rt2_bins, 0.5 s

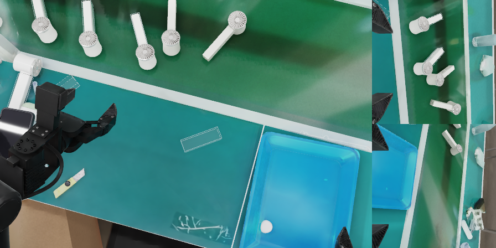R 259 -335 218, 77 21 -60, 24 -97 -2, 108. L 365 289 197, 72 -11 -68, -11 -99 4, 93. Camera 211 39 1013, 18 5 -98, 26 -97 0

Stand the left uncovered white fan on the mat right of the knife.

0 128 128 128 128 128 128 0 221 90 97 127 165 170 106
